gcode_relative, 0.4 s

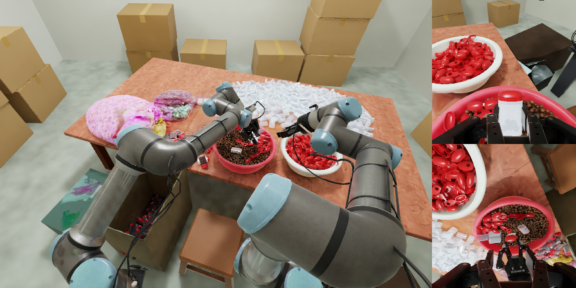R 567 -323 304, 47 40 -78, -63 77 2, 54. L 649 -231 171, -41 -58 -71, -81 58 0, 35. Camera -129 -55 952, 69 3 -73, 4 -100 0

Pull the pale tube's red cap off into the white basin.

T1 G91 G1 X23.3 Y26.7 Z-42.3 A1.9 B-2.5 C7.1 S54.6
T2 G91 G1 X0.0 Y0.0 Z0.0 A0.0 B0.0 C0.0 S16.2
